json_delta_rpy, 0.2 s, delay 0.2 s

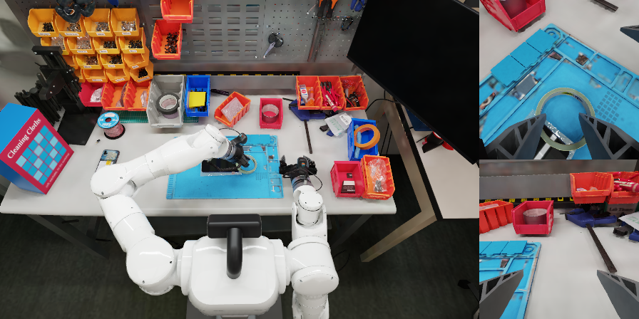R 480 -250 65, 94 0 -35, -1 -100 -3, 79. L 477 -40 79, 34 -43 -84, -77 -63 2, 34. Camera -166 -3 1087, 53 -2 -85, -1 -100 1

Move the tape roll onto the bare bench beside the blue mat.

{"left": {"position": {"x": -9.4, "y": -7.3, "z": -5.0}, "rotation": {"roll": 2.5, "pitch": 1.2, "yaw": -3.7}, "grip": 0.42}}
